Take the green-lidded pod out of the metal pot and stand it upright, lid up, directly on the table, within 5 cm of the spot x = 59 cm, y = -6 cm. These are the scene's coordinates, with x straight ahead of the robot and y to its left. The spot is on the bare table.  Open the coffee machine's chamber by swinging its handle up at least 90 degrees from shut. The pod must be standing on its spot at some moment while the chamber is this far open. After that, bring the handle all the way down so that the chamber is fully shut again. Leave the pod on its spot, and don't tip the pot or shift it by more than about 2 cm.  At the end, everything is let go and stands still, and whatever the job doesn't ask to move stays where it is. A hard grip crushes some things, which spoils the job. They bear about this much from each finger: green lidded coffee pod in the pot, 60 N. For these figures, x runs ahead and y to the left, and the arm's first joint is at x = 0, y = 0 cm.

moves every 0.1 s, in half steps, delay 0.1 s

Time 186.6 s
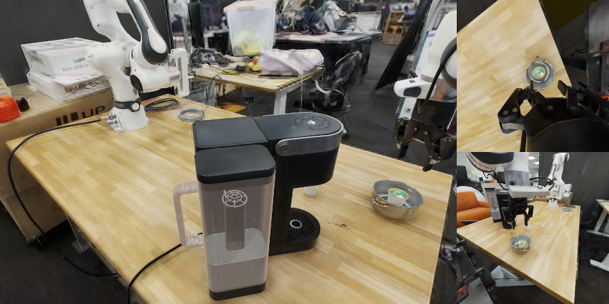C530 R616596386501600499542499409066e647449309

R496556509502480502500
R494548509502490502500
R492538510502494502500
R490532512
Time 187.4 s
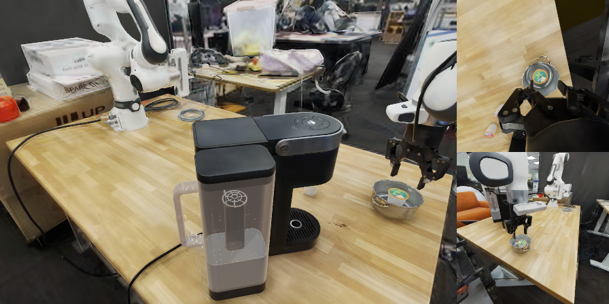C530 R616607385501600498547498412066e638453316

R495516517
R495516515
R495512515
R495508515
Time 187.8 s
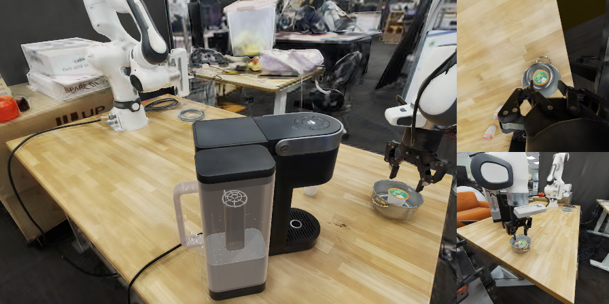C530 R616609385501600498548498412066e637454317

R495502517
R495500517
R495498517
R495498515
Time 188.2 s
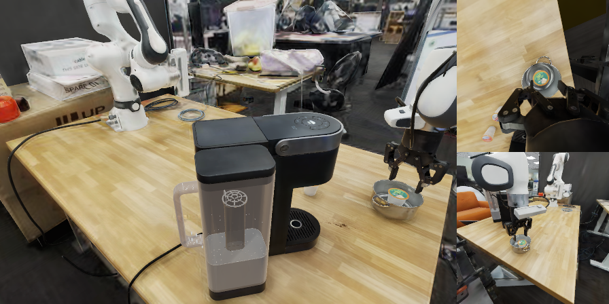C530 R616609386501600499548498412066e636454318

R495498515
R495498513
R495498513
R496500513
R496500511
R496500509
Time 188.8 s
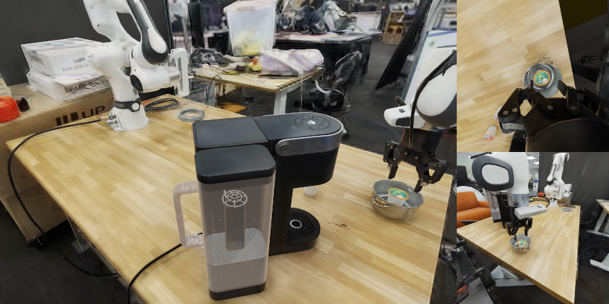C530 R616609386501600499548499412066e636454318

R498500509
R498500509
R498500509
R498500509
R498500509
R498500509
R499502506
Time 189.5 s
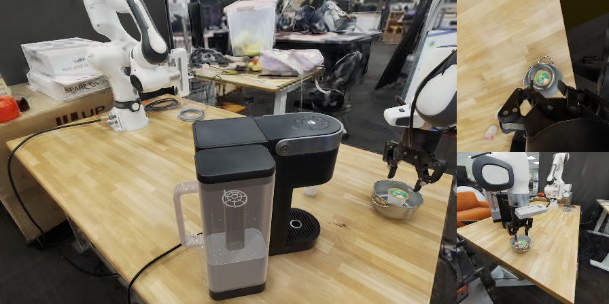C530 R616609387500600500548499412066e636454318

R498502502
hold
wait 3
R500510502
R502522502
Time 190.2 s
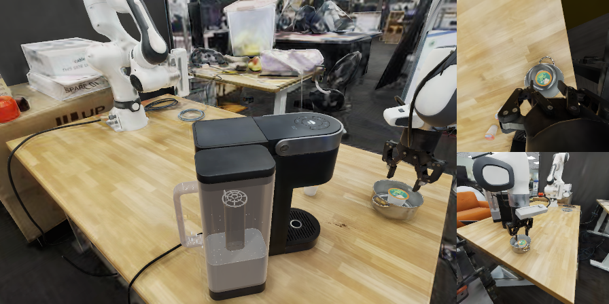C530 R615610387500600500548500412066e635455319

R502540502
R502552502
R503552504
R501548504
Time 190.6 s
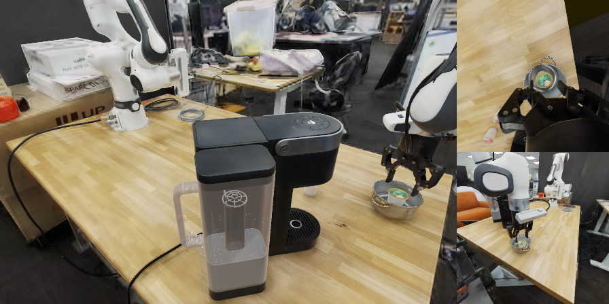C530 R616615387500600500548500412066e633457322

R501540506
R499532504
R499518504502500502460
R499508504502500502460
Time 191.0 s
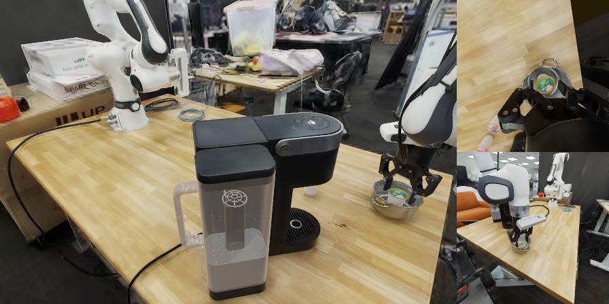C530 R616621387500600500548500412064e631460326

R498502502500500502460
R498498502500500500460
R500498500500500500460
R500498500500500500460
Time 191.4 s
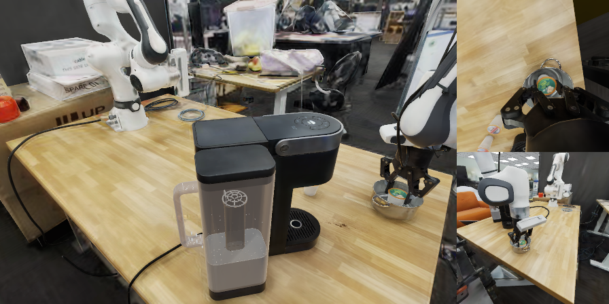C530 R616621387500600500548501412051e631461327

R500498500500500500460
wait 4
R500484500
R500470500
R500440500
R499412496
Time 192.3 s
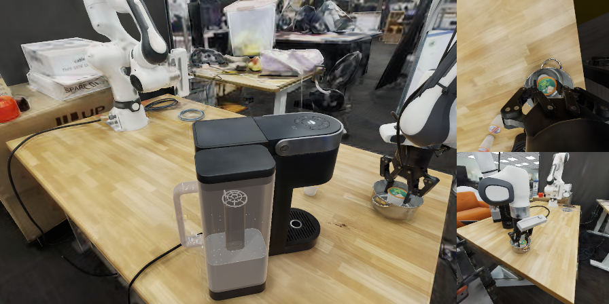C530 R616620389500600502548502412051e632460325

R492388491
R485374487
R481396486
R477424486
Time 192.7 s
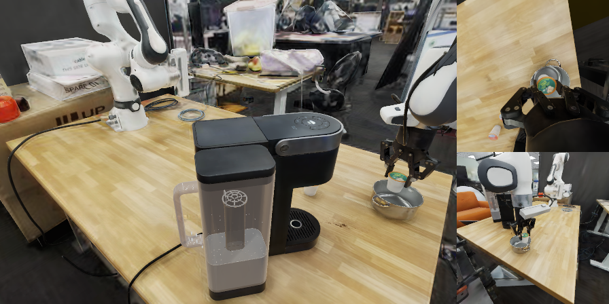C530 R613604392499600503549503413051e637454318

R486456482
R496480482495502497490
R505492483495502495490
R507494484495502495490
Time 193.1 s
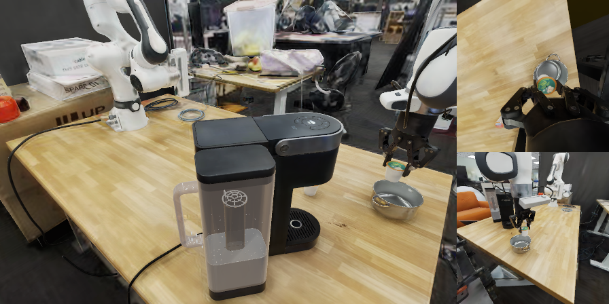C530 R611601392498600502549503413051e640452315

R507494486495502495490
R507494486495502495490
R505494487495502495490
R505492487495502495490
R506492489497502495490
R506492489497504496490
R506492489497504496490
R506492489497504496490
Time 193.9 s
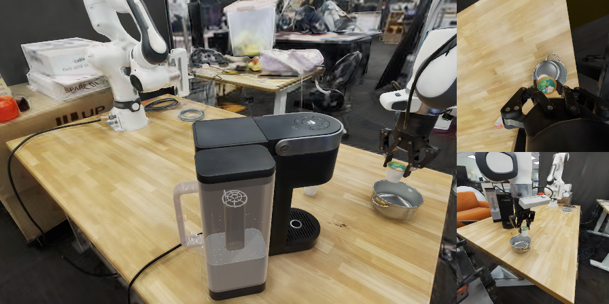C530 R611601392498600502549503413051e640452315

R504492489497502496490
R504492487
R504492487
R489492498497506496490
R475492507497510496490
R453494522495524497490
R439498531495536495490
R426502539495548495490
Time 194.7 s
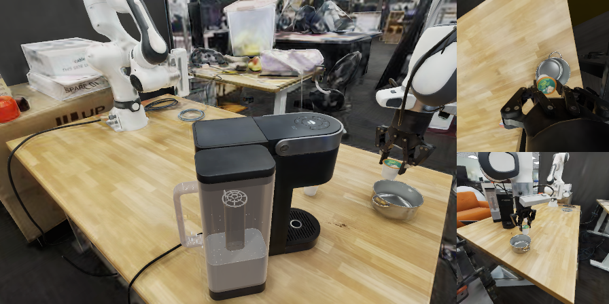C530 R607599395498600503542504409051e638453315

R419506543493554497490
R415508546493556497490
R416510549493558497490
R416510551495560495490
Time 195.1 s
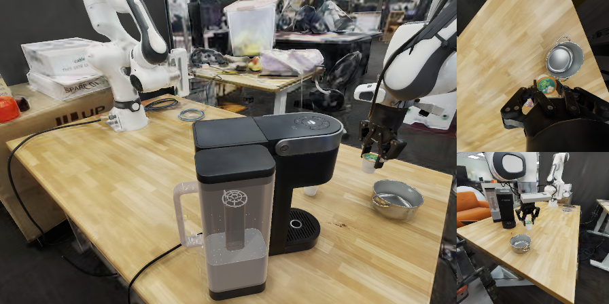C530 R593599403498600503513503401051e630457320

R416508551495560495490
R418522549495554495490
R422536548495548495490
R441540540495536495490
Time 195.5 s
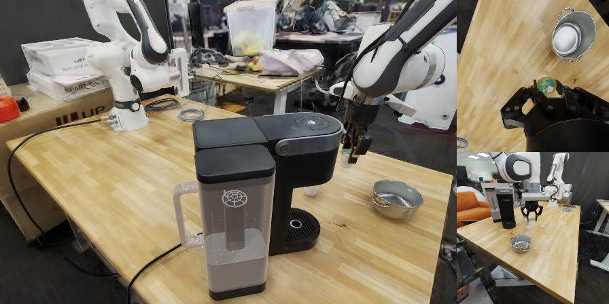C530 R581601410498600503489503401051e622463324

R462560526495524495490
R480570514495516495490
R491570506495510495490
R495554505497508496490
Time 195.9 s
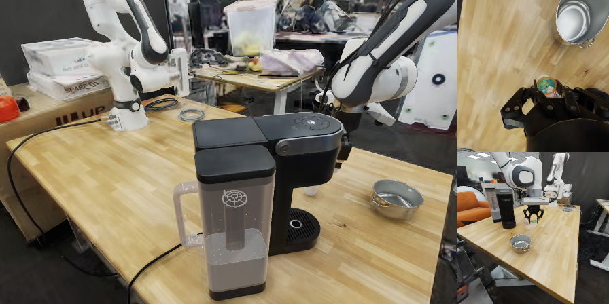C530 R578609412500600501483501401051e616469328

R495546507500506498490
R495536507
R495532505
R495528505
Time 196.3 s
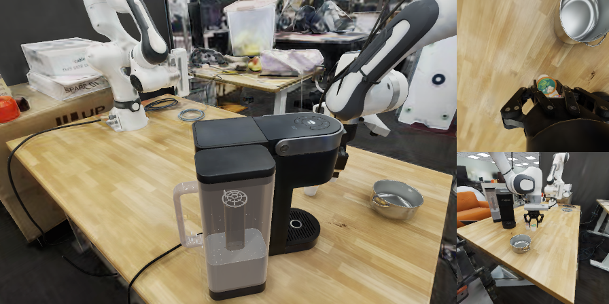C530 R578616412501600500482500402051e613474331

R495524505
R495516505
R495516505
R495516505
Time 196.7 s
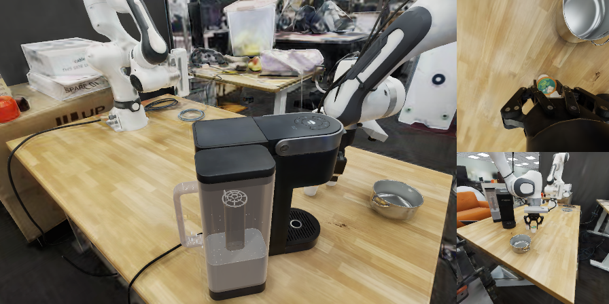C530 R578619412501600500481500402051e612475332

R497518505
R497516505
R497512505
R497506505
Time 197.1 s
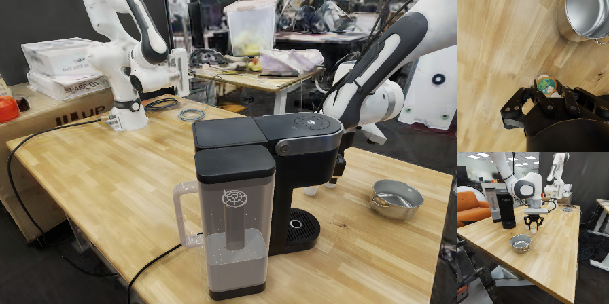C530 R578621412501600500481500402051e612476333

R496502503
R496500503
R496500503
R496500503
R496502503
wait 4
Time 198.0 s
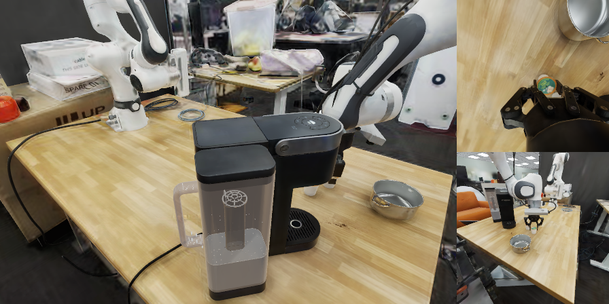C530 R577621413500600501481501402051e612477333

R500500500500502500524
R500500500500502500524
R500500500500502500524
R500500500500502500517
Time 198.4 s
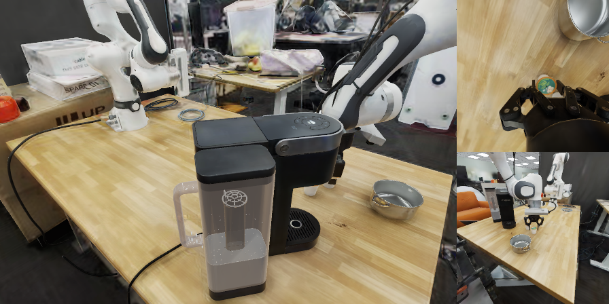C530 R577621413500600501481501402071e612477333

R500500500500502500508
hold
hold
hold
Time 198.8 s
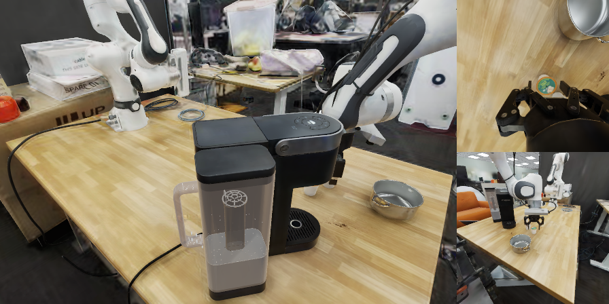C530 R577621413500600501480501402075e612477333

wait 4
R500482500
R500466500
R499432496495504505500
R502402491488508511500
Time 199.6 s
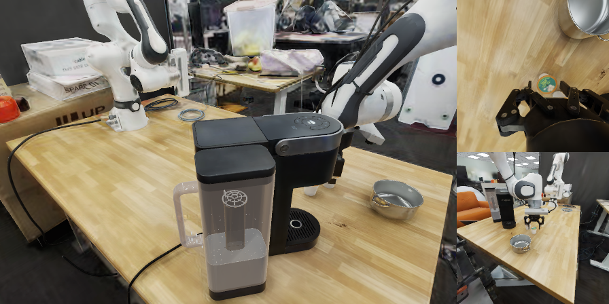C530 R576620414499600501479501402075e613476333

R506392480477514519500
R508392470469520527500
R508404460464520532500
R507416452464520534500
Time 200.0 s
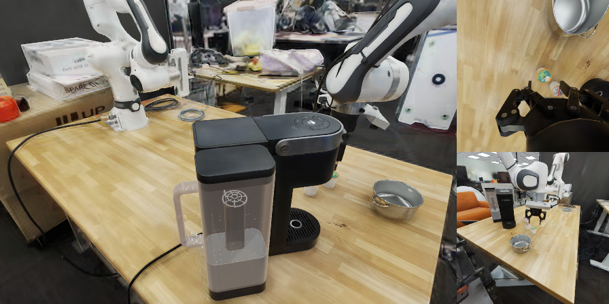C530 R576607413488599492469488406075e620470332

R505426444464518536500
R502432436464518536500
R500434431464518536495
R503434426464518536495
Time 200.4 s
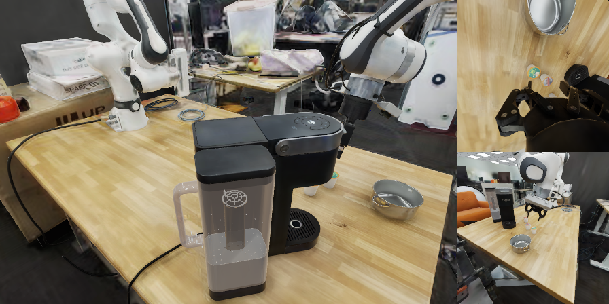C530 R576598409469593478460466415074e628466333

R503434426465518538488
R505432424465518538493
R505430425467520537485
R505428425467520539491
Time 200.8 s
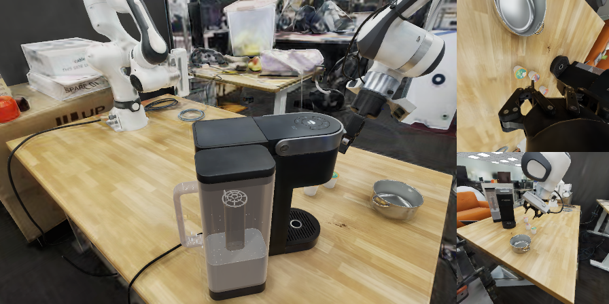C530 R576591402450581468457445428061e634463333

R503428424467520539482
R503428424467520539490
R503428426469520539483
R503426426469520539492
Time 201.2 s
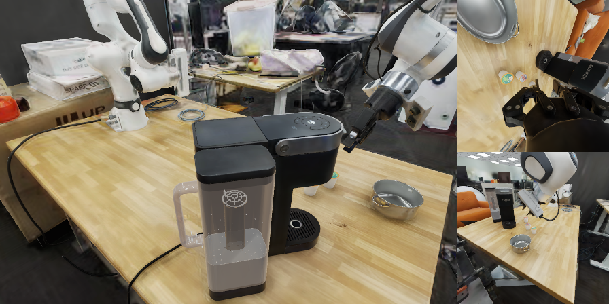C530 R576582395430562464461424448038e640461332

R503426426469522539487
R504424428469522539494
R504424428469522539494
R504424428469522539500
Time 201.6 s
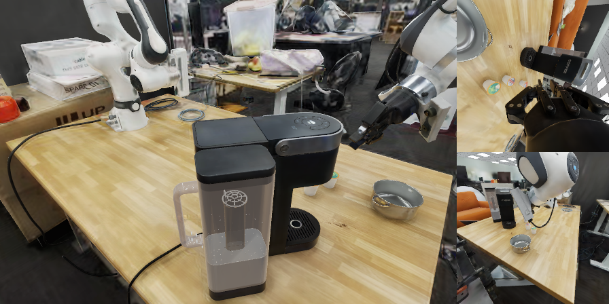C530 R576575388416542465469411467028e644459330

R502424430471524538500
R502424430471524538500
R505422432471526538500
R505420432471526538500
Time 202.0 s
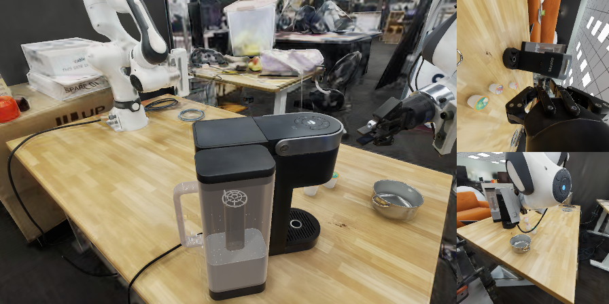C530 R576567381406521472482403486027e647457329

R498418431473524538500
R492418428475522536500
R479430437483516526500
R473442446491508516500
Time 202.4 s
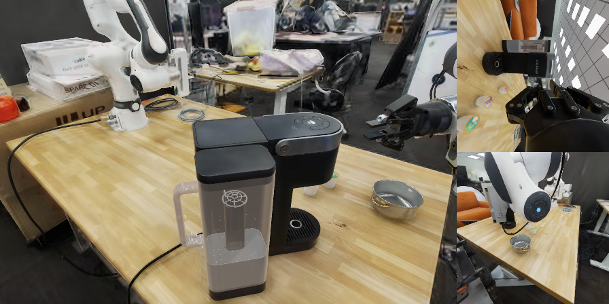C530 R575561376402505480495400499027e649456326

R471452457496504509500
R474456464499502506500
R478464470
R484470473
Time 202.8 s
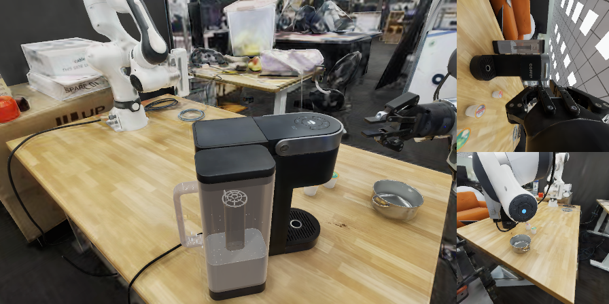C530 R571557372402502482498400500027e649454323

R485476475
R483480477
R481484477
R482484479
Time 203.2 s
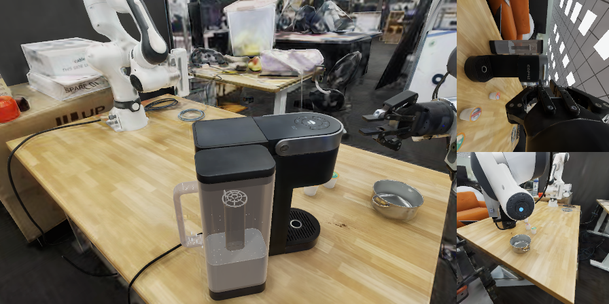C530 R569556371402501482499400500027e648454322

R486486480
R492486481
R494486483
R496484482
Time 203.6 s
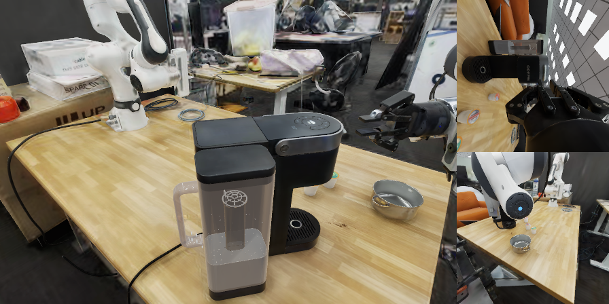C530 R568556371402501482499400500027e648454321

R496484482
R496484482
R496484482
R496484482
R497486484
R500490490
R503494495
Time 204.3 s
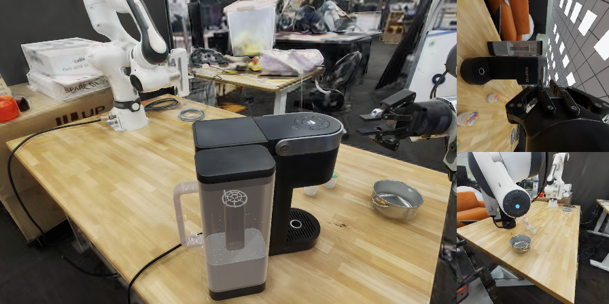C530 R567555369402501482499400500027e648453320

R504498499
hold
hold
hold
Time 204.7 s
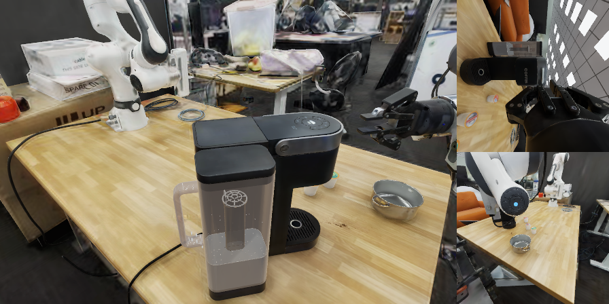C530 R567554369402501482499400500027e649452319

hold
hold
hold
hold
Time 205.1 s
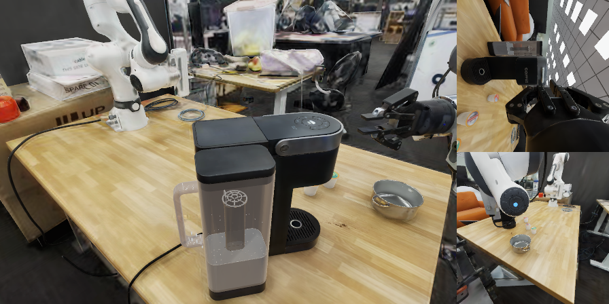C530 R568554369402501483499400500027e648452319

R484500499
R467502498498498502500
R446504495
R433506493
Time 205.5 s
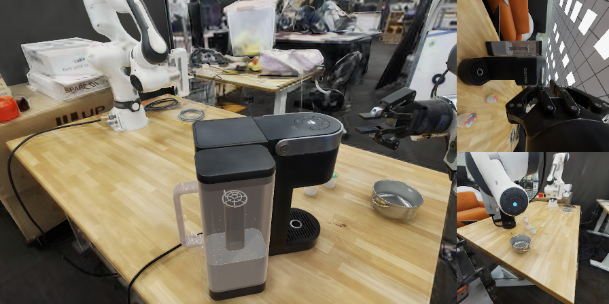C530 R565554369401500483500400501027e647452318

R434510495
R440512498
R454512503
R462512506
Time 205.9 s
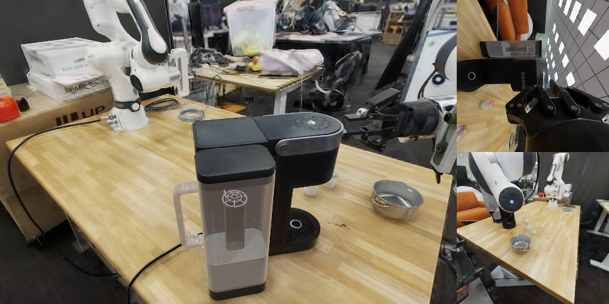C530 R556553366402500482500400501027e645452318

R473512509
R482512512
R486510511500498502472
R486510511500498502472
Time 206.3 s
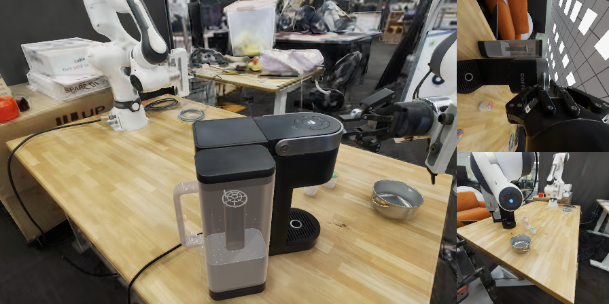C530 R555554366402500483500400501020e644453318

R485510509500496502475
R485508509500496502486
R485506509500496502494
R485506509500496502494
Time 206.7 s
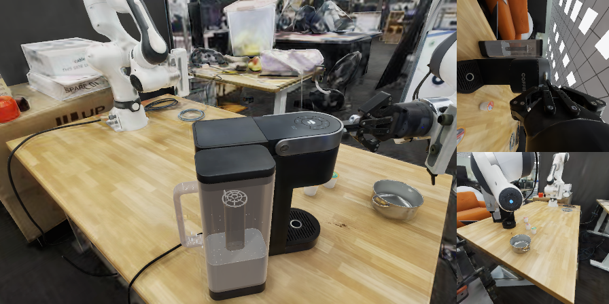C530 R555554366402501483499400501006e645452317

R485506509500496502494
R485506509
R485506509
R485506509
R485504509
R491498506504496497494
R497490505504496491494
R496480503505496483494
R496470501507496474494
R494460501508498470494
R494454499508498468494
R490450500509500465494
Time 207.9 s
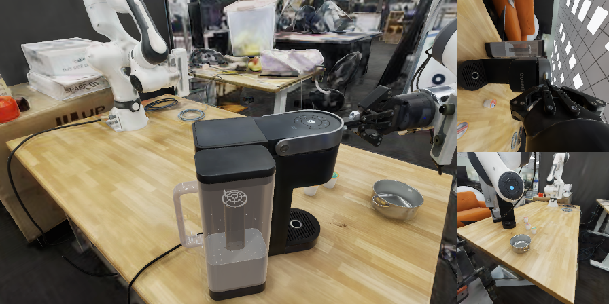C530 R555551366403513481487401499006e647449309

R487450498509500464494
R484444499510500459494
R479438498511500453494
R473434497512500449494
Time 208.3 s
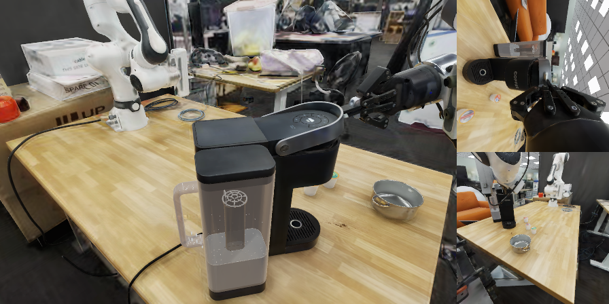C530 R553544366408535482465406495006e653446294

R467434498512500447494
R463436497512500447494
R459440498512500447494
R454448497512500449494
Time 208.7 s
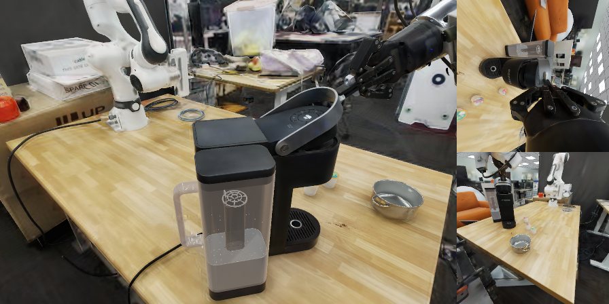C530 R549535365419557484444418490006e656446284

R454452497512500449494
R453460497510500447494
R451464498510498447494
R449468498510498447494
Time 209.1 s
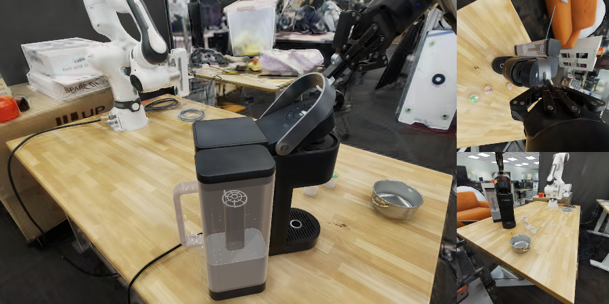C530 R541527364437577489424436486006e654446281

R449474498507498445494
R449478498505498446494
R446480497503498444494
R444486497503498444494
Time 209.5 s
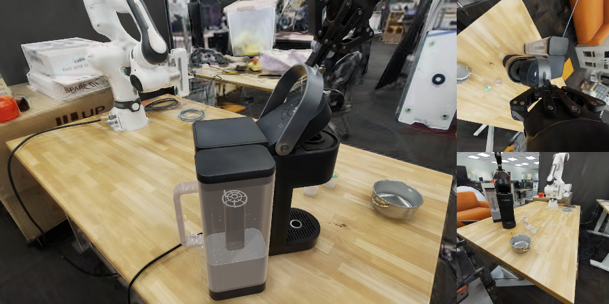C530 R532522362462592497409462483006e647446287

R444488495503498442494
R444494497501498445494
R451498498500498449494
R459500498497498456494
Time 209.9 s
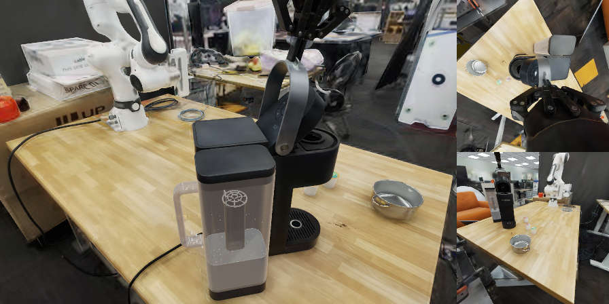C530 R524520361483599501403484482006e639448297

R465504501496500462494
R472504502496500468494
R478506502496500472494
R482506504497500476494
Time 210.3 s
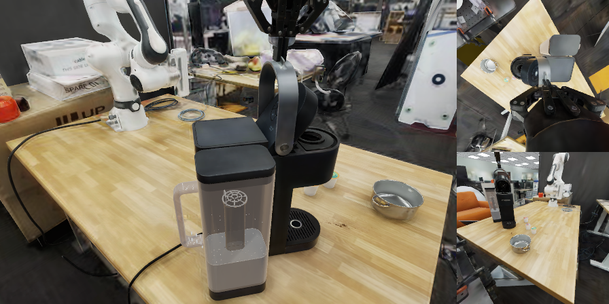C530 R519520360498600503402498482006e631453307

R484506503498500478494
R486506503498500478494
R486508503498500478494
R491506504496500482494
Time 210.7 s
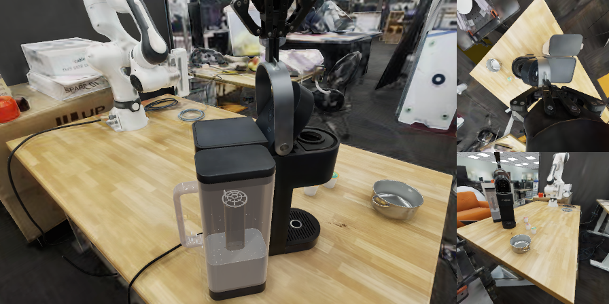C530 R516520359507600504402507482006e624457312

R495506505495500487494
R501506506496500491494
R504506507496500493494
R505506507496500493494
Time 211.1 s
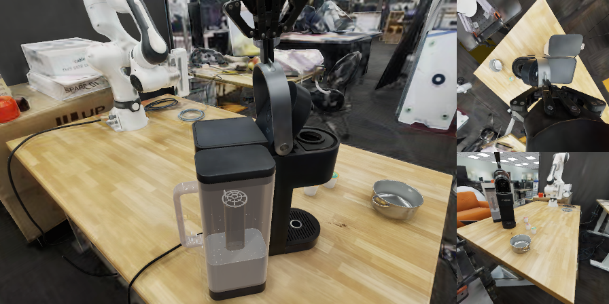C530 R515520359509600503402509482006e621459314

R508506509496500493494
R508506509496500493494
R508506509496500493494
R508506509497500495494
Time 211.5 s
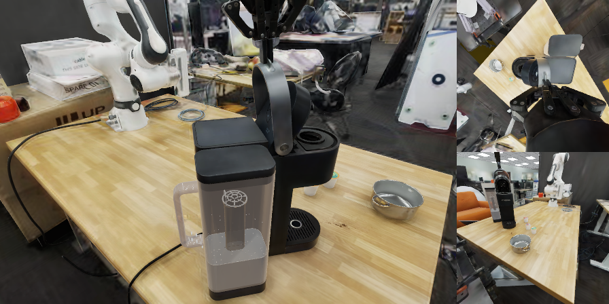C530 R515520359509600503402509482006e621459314

R510504508499500494494
R510504508499500494494
R510506508499500494494
R510506508499500494494
R510504508499500494494
R516504509496500499494
R523504512495500505494
R540504514494500520494
R556504517492500532494
